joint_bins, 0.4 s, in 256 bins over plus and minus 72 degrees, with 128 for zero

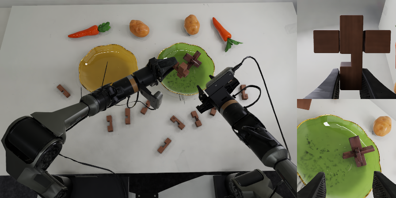R joints 18 63 -28 -29 1 1, 309 -194 194, 81 26 -52, 50 -76 41, 45. L joints -36 105 -57 36 -49 64, 356 -81 243, 48 -88 -1, -1 1 -100, 18. Camera 0 0 850, 37 -1 -93, -2 -100 0

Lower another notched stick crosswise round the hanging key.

128 141 119 135 156 166 111 128 128 128 128 128 128 5
